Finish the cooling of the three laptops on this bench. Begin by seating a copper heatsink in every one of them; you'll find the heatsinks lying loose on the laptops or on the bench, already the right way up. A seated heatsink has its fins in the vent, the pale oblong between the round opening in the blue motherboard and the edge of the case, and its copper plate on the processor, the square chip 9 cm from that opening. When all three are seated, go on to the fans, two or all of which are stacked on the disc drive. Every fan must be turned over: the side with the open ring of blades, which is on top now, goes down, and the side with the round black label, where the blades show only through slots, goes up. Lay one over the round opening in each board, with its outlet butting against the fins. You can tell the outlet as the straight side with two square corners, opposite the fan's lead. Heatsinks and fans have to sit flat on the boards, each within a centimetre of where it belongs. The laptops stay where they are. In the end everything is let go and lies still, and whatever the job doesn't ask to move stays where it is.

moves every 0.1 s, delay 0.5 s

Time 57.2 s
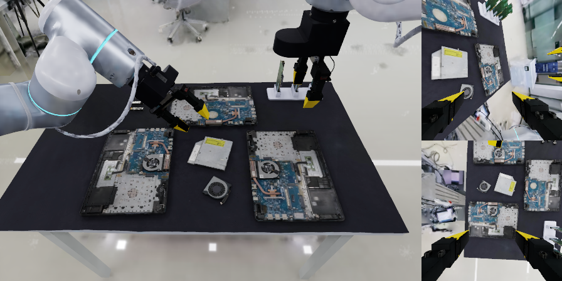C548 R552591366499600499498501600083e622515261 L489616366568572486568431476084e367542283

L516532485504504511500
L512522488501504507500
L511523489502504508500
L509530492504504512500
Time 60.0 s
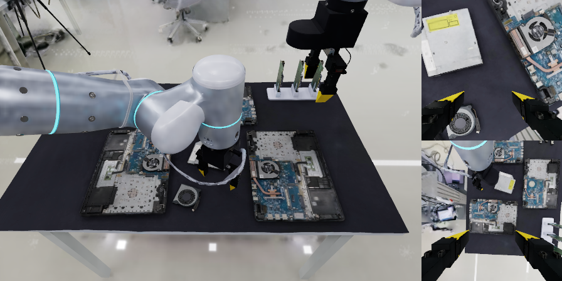C548 R557587366499600500498500600083e625515259 L501659352500600500585501447084e407535295

L473491495500495500500
L470495492500495500500
L469496492500495500500
L471497494500496500500
L484497496
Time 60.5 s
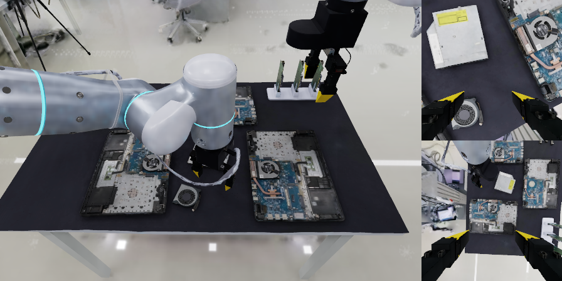C548 R557587366499600500498500600083e625515259 L495657351500600501588500453084e403533292

L487501497500497500500
L488504497500496500500
L487505496500496500500
L488504496500496500500
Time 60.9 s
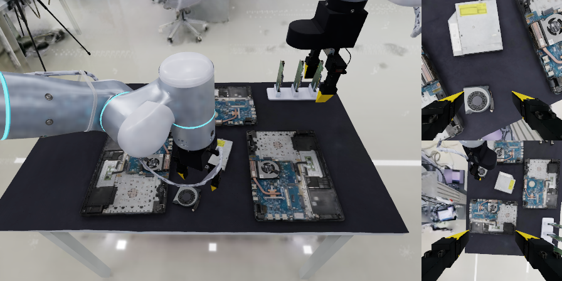C548 R557587366499600500498500600083e625515259 L485655348500600501591500458084e396530288

L491503497
L494502498
L497503499
L499505499
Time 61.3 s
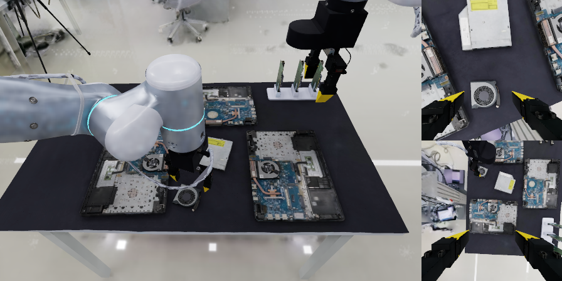C548 R557587366499600500498500600083e625515259 L480656347500600501593500462084e393529285

L499506499
L499507498
L499506499
L500504499
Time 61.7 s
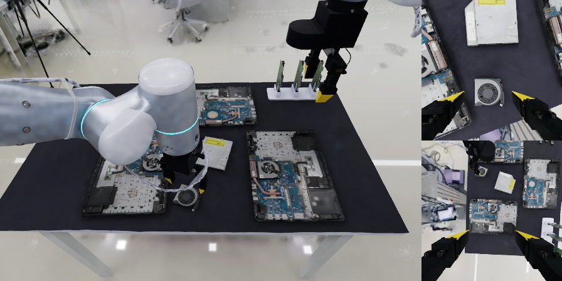C548 R557587366499600500498500600083e625515259 L478657346500600501593500464084e392529285

L500502499
hold
hold
hold
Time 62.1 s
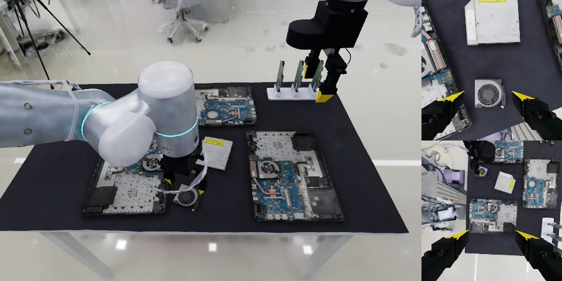C548 R557587366499600500498500600083e625515259 L478659347500600501593500464084e392529285

R499500499499504506500 L500510500
R498500499498508512500 L501520500499499500500
R502500499498510514500 L499525498
R504501498497510513500 L499523498
R504502497497509513500 L499516498
R503502498498509514500 L500510499
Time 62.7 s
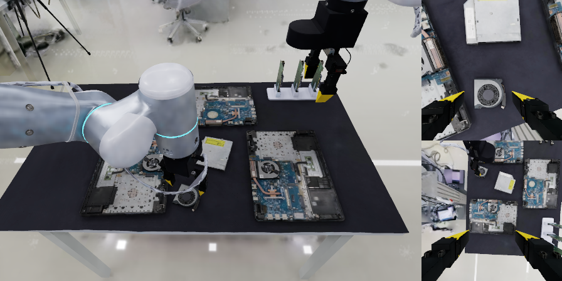C548 R556587366497600500499500600083e626516259 L478660347501600501593500464084e392530286

R503502497497510514500 L500504500500500500460
R504503496497510513500 L500501501500500500460
R503502497497509513500 L500495500500500500460
R503503496497509514500 L500490499500500500460
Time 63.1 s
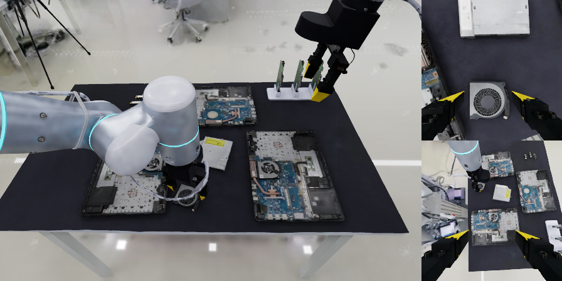C548 R554586365478598499512504599083e632518257 L478668346500600500594500465084e394533290

R503503498497509513500 L500476500500500500460
R504504496497509512500 L501465501
R503504497498506508500 L503468503
R503504496498504506500 L513471507498498496490
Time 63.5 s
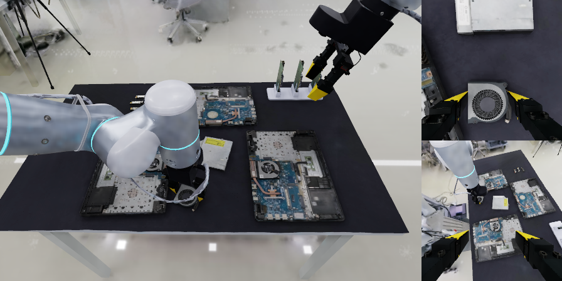C548 R553586365459591501524510597083e640521253 L478669346500600500594500465070e394533290

R501502498498505507500 L521471509493497494490
R501502498498506509500 L524469514492496493490
R502503498498504506500 L518479512496497495490
R502504497498504505500 L518480511496497495490
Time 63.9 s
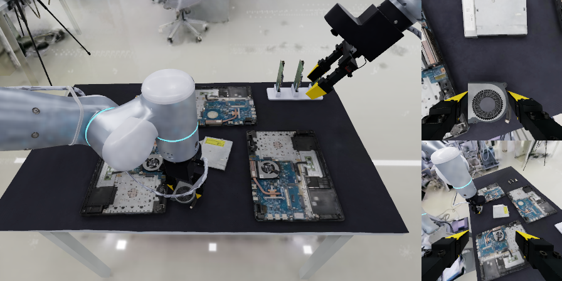C548 R553585364443582504533518593083e647525249 L478660346500600499594500465070e393531287

R500502498498506507500 L522477507492497494490
R501504496498506508500 L525471513492496492490
R501504497499504506500 L518480511495497494490
R501504497498504506500 L517481510495497495490
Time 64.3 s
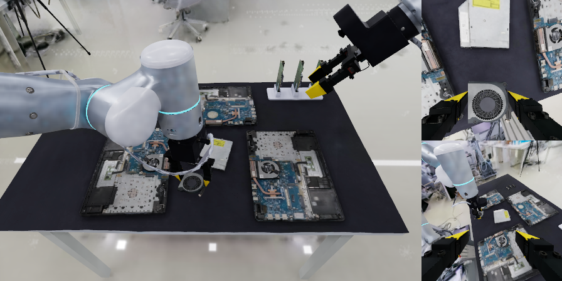C548 R553585363435576507537523590083e651526246 L485650349508599490595489470070e393531287

R500502498498505507500 L521477508492497494490
R501503497498505508500 L526472513492496493490
R501503497498503505500 L518480511495497495490
R501504498498504505500 L518481510495498495490
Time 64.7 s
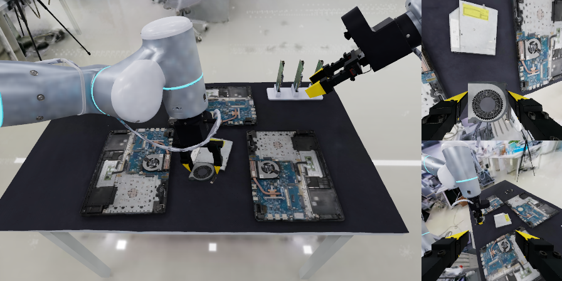C548 R553585363428569511541528587083e654528244 L493641352517597480595478477070e394533290

R500501499499506508500 L521476508492497493490
R500504496498506508500 L525472512492496492490
R501504496498503505500 L517481510495497495490
R500503497498503506500 L518482509495497495490
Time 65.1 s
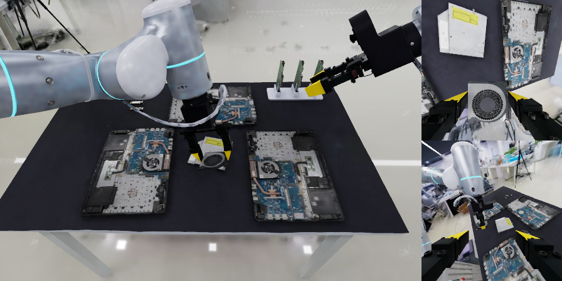C548 R553585363423562514543534584083e656530242 L501633355525592471594469484070e396535293

R500501499498505508500 L522476508492497494490
R501503498498506508500 L525472512492496493490
R501504498499504505500 L518481510495497495490
R500504497499503505500 L518482508494497494490
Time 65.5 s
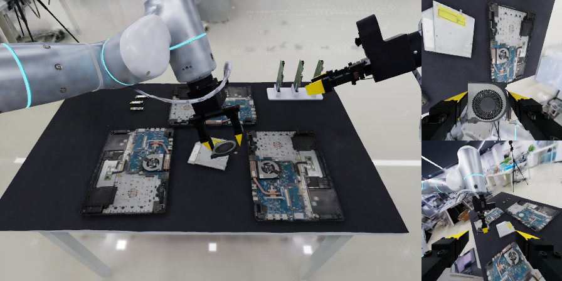C548 R552585363418554519545539580083e658531240 L508624357535586463591460492070e399539297

R500502498498505508500 L522477508491496493490
R500502498498506508500 L523475511491496492490
R501503498498507509500 L524474511491496491490
R500503497497507510500 L525474510489495491490
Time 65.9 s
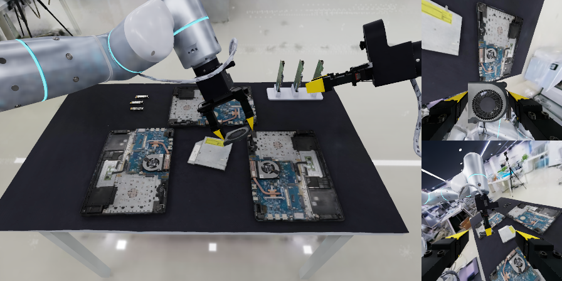C548 R552584363415546524546545577083e659532239 L515615360542580457589454501070e402542300

R500503497498505508500 L520480508491496493490
R500502498498506509500 L520480508491496492490
R501502500497508512500 L523475509488495489490
R501503499498505507500 L515485506492497493490
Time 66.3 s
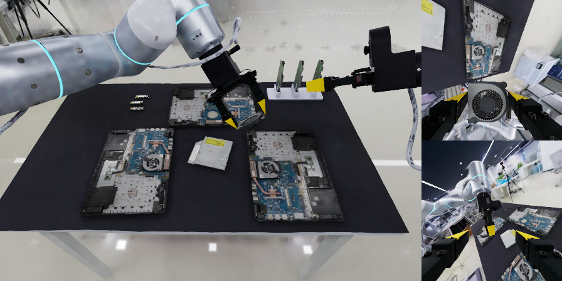C548 R552583363412536531546551572083e660533237 L523606363552569450583446512069e405547304

R502503500498506507500 L513489505491497493490
R500500500498507511500 L516482505489495491490
R501502499498505508500 L512488505492497493490
R503501502498505507500 L510491501492498493490
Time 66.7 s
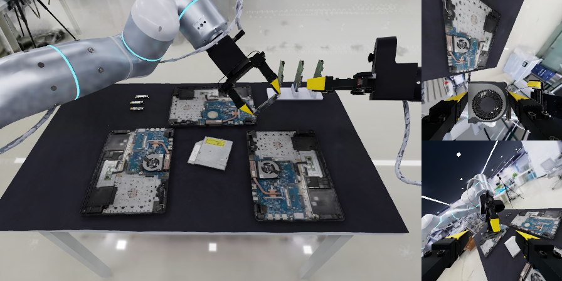C548 R551583362411522540544561566083e661534236 L533594367565552445573439529069e409553309

R503500502498506508500 L511488502490496492490
R504502502498506508500 L509490501491496493490
R503502502499504505500 L505496499495499496490
R504502502498504505500 L505495498494499495490
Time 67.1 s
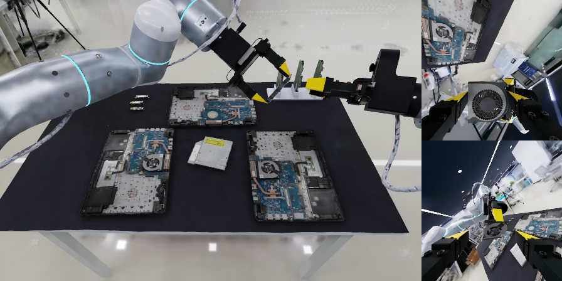C548 R551583362412513545542567562083e662534236 L538590369572540443566437540069e410558311

R502501502498505506500 L506492500493497494490
R503502502498505506500 L504495499493497495490
R503502502498504505500 L503495498494498495490
R503502501499503504500 L502495499496499496490
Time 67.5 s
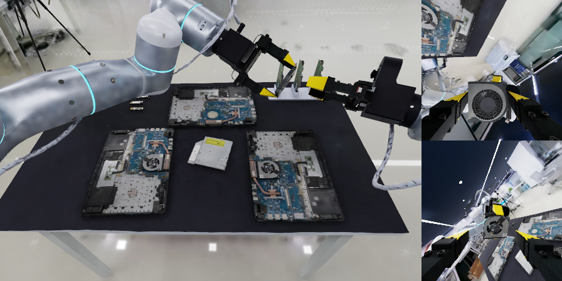C548 R551583362415504552538572558083e662535236 L541586370578526443558436551069e408562313

R502501501499504506500 L502495500494498495490
R503502502498506509500 L504493501491496492490
R504504502497506508500 L503496498490497492490
R505506502498504504500 L501499495494499496490
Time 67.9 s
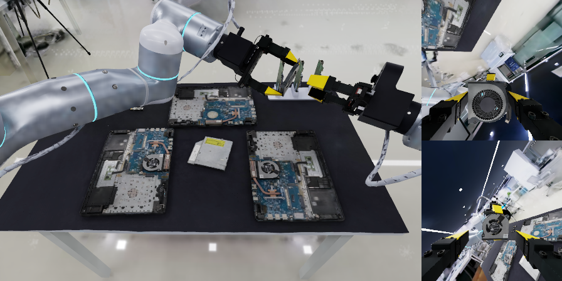C548 R551582362418498557536576554083e662535236 L543584371582515445551438559069e406564314

R503504500 L500499497
R502503500 L499496499
R500502499 L499496500
R500503499 L499496500
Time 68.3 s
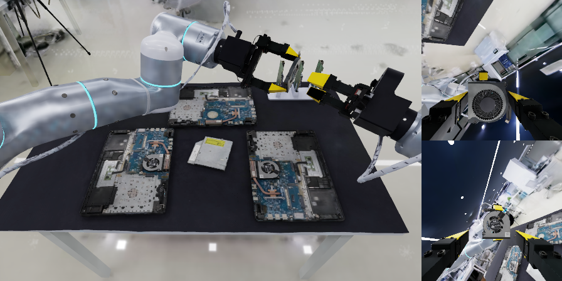C548 R551582363423490563531580551083e663535236 L545582372585501448543441568069e404566314

R500503499 L500497500
L500498500
hold
hold
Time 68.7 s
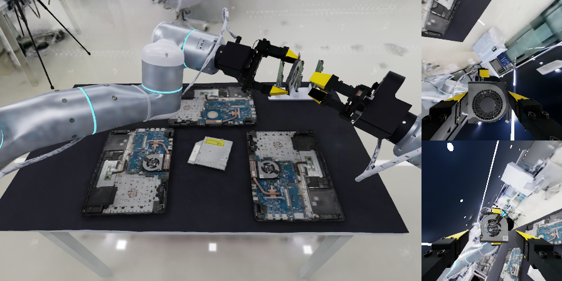C548 R552582363423490563531580551083e663535236 L545582371585500448542441569069e403568314

hold
R489499508
R479499516
R477500518
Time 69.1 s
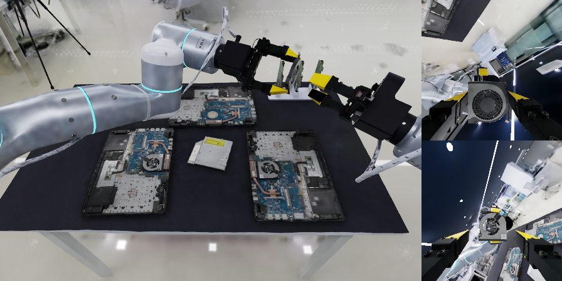C548 R552583363423490563531581550083e662535237 L545582371585500448542441569069e403567314

R480500515
R486500510
R491500507
R495499504500499500460
R497499502500499500460
R499499501500500500460
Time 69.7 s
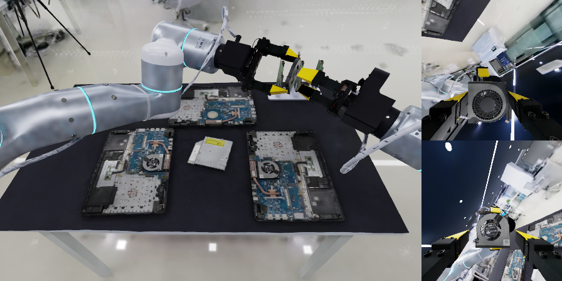C548 R545582368424489564531581550083e658531243 L545582371585500448542441569069e403567314

R499499501500500500460
R499499501500500500460
L500500500500500500516
L500500499500500500516
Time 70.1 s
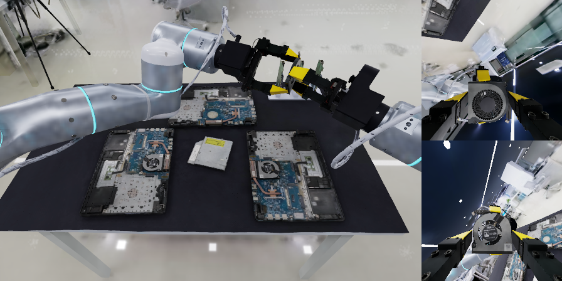C548 R543582370423490563530581550070e655530246 L545582372586500448542441569069e403567314

L500500499500500500513
hold
hold
hold
